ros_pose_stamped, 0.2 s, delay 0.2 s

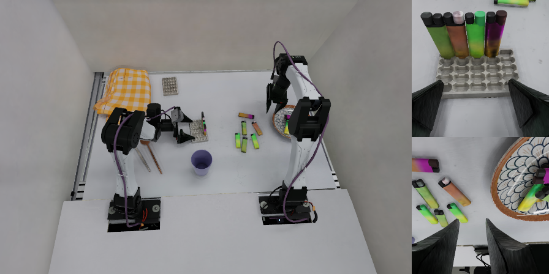R 407 -298 102, -2 6 -100, -19 -98 -5, 34. L 362 74 27, 10 -98 -17, -99 -10 0, 90. Camera -153 38 917, 47 -3 -88, -4 -100 2
right_pose: {position: {x: 0.4070, y: -0.2980, z: 0.1022}, orientation: {x: -0.995, y: 0.097, z: 0.014, w: 0.029}}
right_gripper: {position: 0.0336}
left_pose: {position: {x: 0.3618, y: 0.0743, z: 0.0270}, orientation: {x: 0.567, y: -0.512, z: 0.480, w: 0.431}}
left_gripper: {position: 0.0900}

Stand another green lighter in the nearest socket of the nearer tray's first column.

right_pose: {position: {x: 0.4162, y: -0.2272, z: 0.0876}, orientation: {x: -0.997, y: 0.063, z: 0.036, w: 0.010}}
right_gripper: {position: 0.0364}
left_pose: {position: {x: 0.3598, y: 0.0752, z: 0.0180}, orientation: {x: 0.578, y: -0.510, z: 0.471, w: 0.428}}
left_gripper: {position: 0.0896}
